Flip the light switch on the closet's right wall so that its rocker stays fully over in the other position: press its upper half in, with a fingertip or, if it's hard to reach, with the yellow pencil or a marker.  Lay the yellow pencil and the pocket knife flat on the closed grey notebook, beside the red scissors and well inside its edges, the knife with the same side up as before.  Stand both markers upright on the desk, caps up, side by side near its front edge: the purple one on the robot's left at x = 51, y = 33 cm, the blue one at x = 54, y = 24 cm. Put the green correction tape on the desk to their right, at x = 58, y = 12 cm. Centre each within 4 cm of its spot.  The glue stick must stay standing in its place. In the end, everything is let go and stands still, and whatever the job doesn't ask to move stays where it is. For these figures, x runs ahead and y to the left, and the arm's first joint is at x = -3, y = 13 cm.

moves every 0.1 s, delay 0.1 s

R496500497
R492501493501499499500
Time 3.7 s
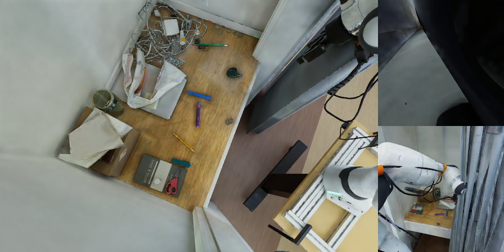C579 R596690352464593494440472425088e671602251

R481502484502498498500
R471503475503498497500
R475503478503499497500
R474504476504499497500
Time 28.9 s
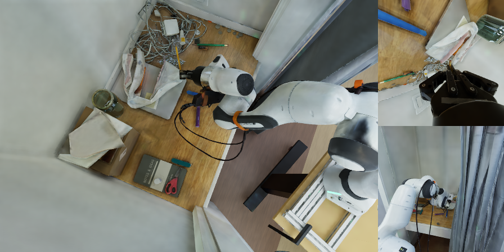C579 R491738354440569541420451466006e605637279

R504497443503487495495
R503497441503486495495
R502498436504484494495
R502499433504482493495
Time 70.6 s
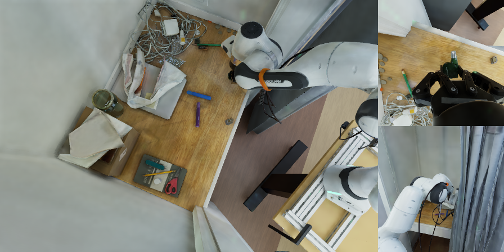C579 R551762361501600498490498401048e622632295

R505514467502503500490
R505513476503503500490
R504515484503503500490
R503514490503502500490
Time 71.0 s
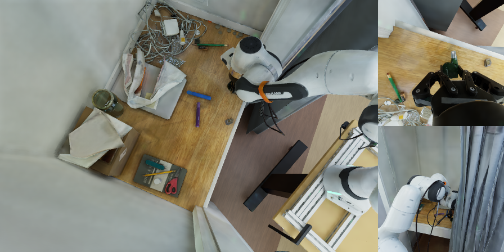C579 R551768351501600498490498401048e621630292

R503514495503502500490
R502514499503502500490
R501514501503502500490
R500514503503502500490
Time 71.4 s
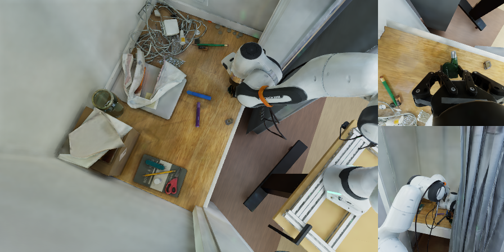C579 R552770349500600497490498401048e621631292

R500513503503502500490
R500513504503502500490
R500512504503502499490
R500510504503502499490
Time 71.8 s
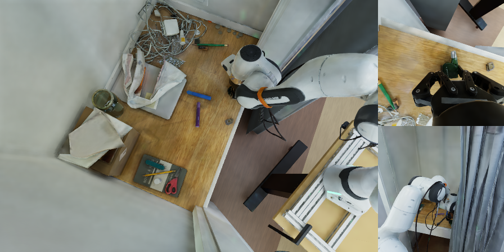C579 R552774349500600497490497401048e620632293

R499508504503502499490
R498506505503502500490
R498504505503502500490
R498503505503502500490
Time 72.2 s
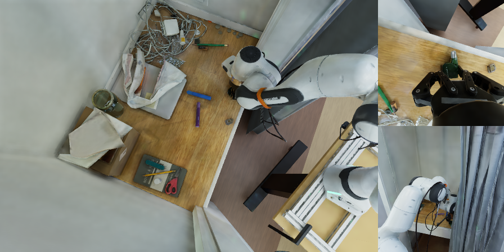C579 R552775349500600497490497401048e619633293

R498503505503502500490
R498503505503502500490
R499503504503502499490
R499502503
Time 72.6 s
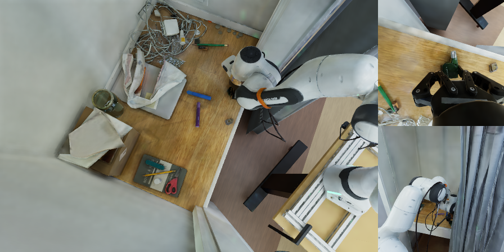C579 R552776349500600498488498401048e619633293

R499501502
hold
R500500502
R501500502
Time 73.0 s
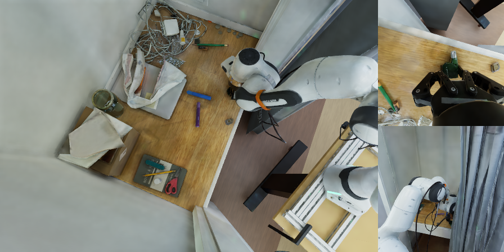C579 R552776349501600500488500401048e618633292

hold
hold
hold
hold
R500500500500500500522
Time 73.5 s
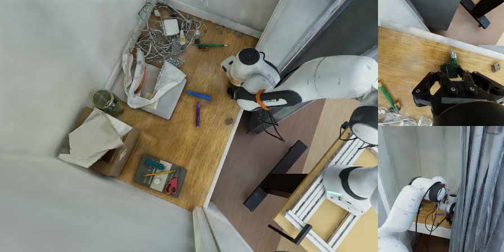C579 R552776350501600500488500401048e618633292

R500500500500500500522
R500500500500500500522
R500500500499500500515
R500500500499500500505
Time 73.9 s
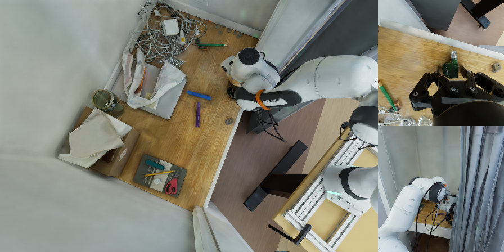C579 R552776350501600500488501401071e618634293

hold
hold
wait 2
R500500498
R500500498
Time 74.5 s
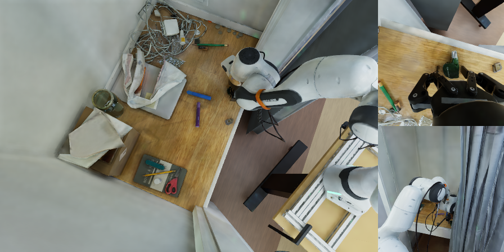C579 R552776350501600500487500401070e618634293

R499500497
R499497498
R500494499
R500485499
R500476499500501500500
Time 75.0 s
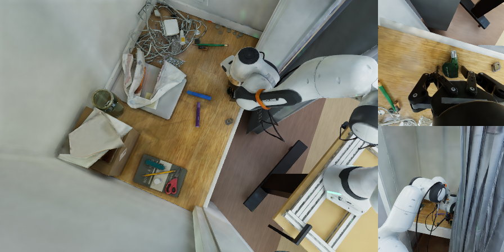C579 R552776350501600500487500401070e618633293

R499468498500506501500
R498462497500510501500
R497465495500517501500
R495471494500522501500
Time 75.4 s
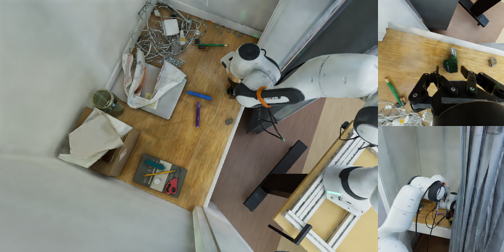C579 R550768352500600500481500402070e619631291

R493478492500526501500
R493483493501527501500
R492486494501528501500
R491487495501529501500
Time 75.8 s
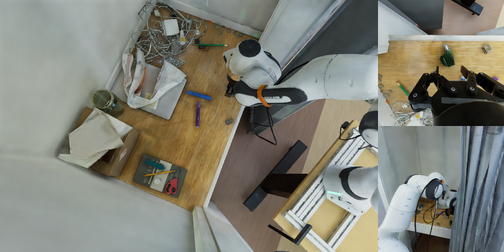C579 R548764351499600500460500408070e620629288

R490487496501529501500
R490486497501529501500
R490487497501529501500
R490487497501529501500
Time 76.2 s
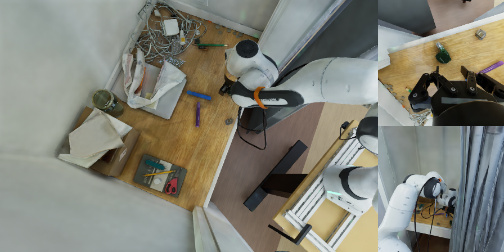C579 R544762350498600502437500423070e618628286

R489488496501529500500
R489488496501529500500
R488489497501529500500
R487491497501529501500
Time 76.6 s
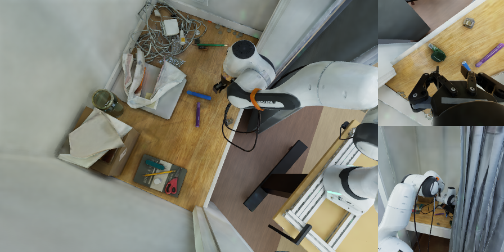C579 R540759349498600503416501446070e615628283

R487492498501529501500
R487494499501529501500
R487495499501529500500
R486496500501529500500
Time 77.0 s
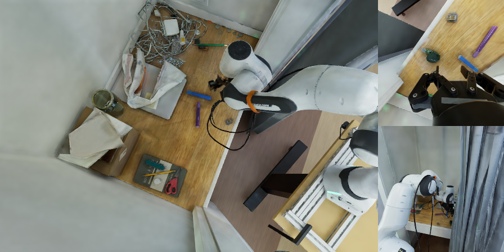C579 R536757349499600505404500471070e613629280

R485497500501529500492
R484498500501529500492
R484498500501529500487
R484498500502529500493
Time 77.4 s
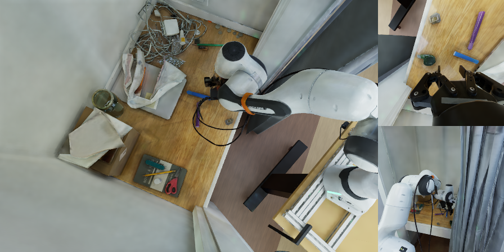C579 R532756348500600506400500499061e610630278

R484498500502529500490
R484498500502529500500
R484498500501529499500
R484498501501529499500
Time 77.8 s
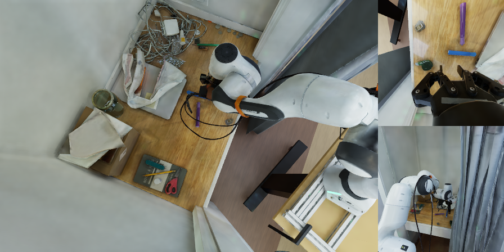C579 R528755348502600507403500526050e606633275

R483498501501529499500
R483498501502528500500
R483499501502528500500
R483499500502529500500
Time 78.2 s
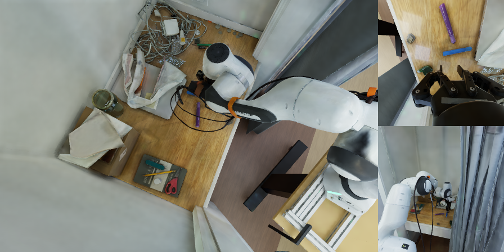C579 R524755348505600507414501551050e603636274

R483499500502529499500
R482499501501529499500
R481499501501529499500
R481499501502529499500
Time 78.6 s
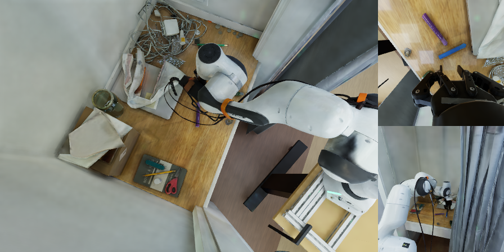C579 R520754347508600506432501573050e599640273

R481500501502528499500
R481500501502528499500
R480501500502528500500
R480501501502528500500
